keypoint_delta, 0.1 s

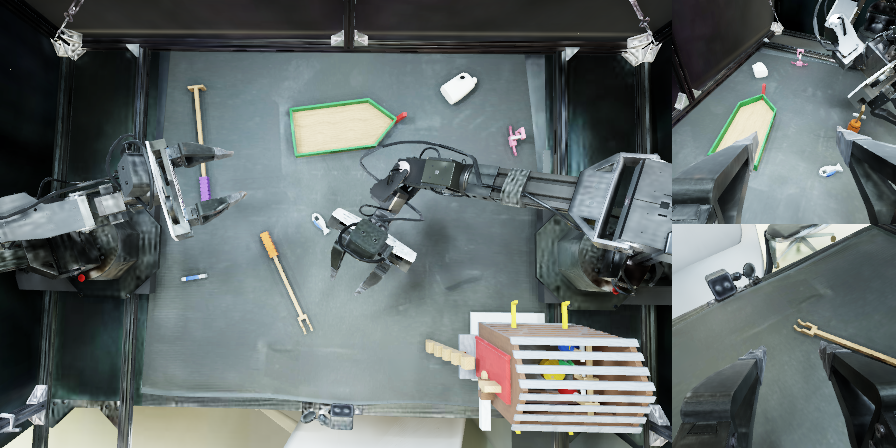R 1 736 -49, -46 37 -81, -85 8 52, 40. L -175 651 124, 93 21 29, 32 -12 -94, 62. Camera 870, -2 100 7, 100 2 0

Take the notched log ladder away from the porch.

R505509493531492493529483470 L500500500500500500500500500
